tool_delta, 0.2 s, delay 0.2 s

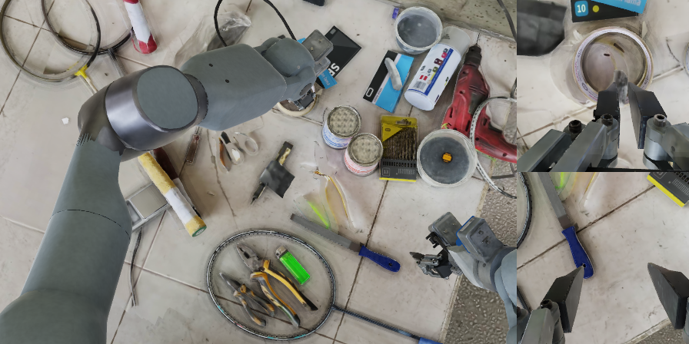R 300 1330 205, -31 90 31, 74 3 67, 56. L 74 1377 511, 11 97 22, 70 8 -71, 10. Camera 1452, 0 97 25, 100 0 0

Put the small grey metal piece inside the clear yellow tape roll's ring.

R500500500500500500501 L504487532502503494495
